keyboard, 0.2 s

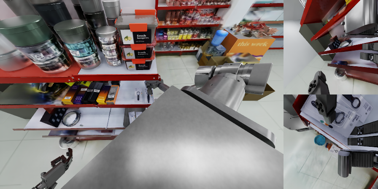R 71 656 513, -4 98 -18, -1 -19 -98, 49, tips -59 -62 140, -70 -117 137, -47 -136 136, -6 -90 64. L -656 829 -15, -92 28 28, 35 22 91, 129, tips -62 47 147, -94 191 126, -74 219 119, -11 105 32. Base. Head -45 55. Camera 1012, -1 81 58, 100 2 0

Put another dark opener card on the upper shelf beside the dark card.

R> f3 w1
